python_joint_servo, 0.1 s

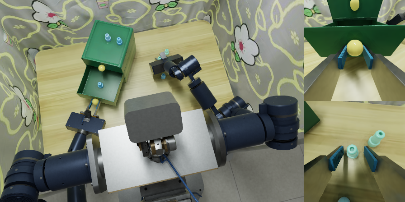R joints 122 -96 -113 -77 -5 71 19, 500 -142 31, 63 8 -77, 13 -99 0, 43. L joints 125 92 86 104 -95 -29 -75, 303 229 114, 86 -42 -29, -44 -90 -1, 31. Camera -36 22 1227, 25 -5 -97, -21 -98 0
right.servo_j([2.130, -1.679, -1.980, -1.340, -0.080, 1.232, 0.324])
right.gripper.move(0.043)
left.servo_j([2.183, 1.601, 1.504, 1.808, -1.658, -0.501, -1.306])
left.gripper.move(0.031)

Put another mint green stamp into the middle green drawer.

right.gripper.move(0.042)
left.gripper.move(0.000)
